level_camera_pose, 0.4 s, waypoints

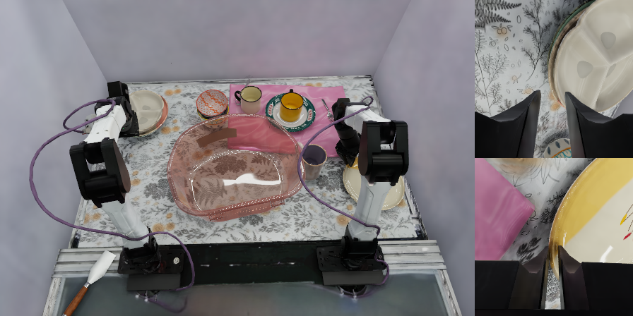R 385 955 548, 47 88 -5, 62 -37 -69, 8. L -395 866 641, -37 87 32, -20 -41 89, 28. Camera 982, -2 86 51, 100 2 0
R596739387547588495562463431008 L401717410463587532480459589028

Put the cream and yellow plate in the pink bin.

R599717385550587497561462431000 L401717410463587532480459589027
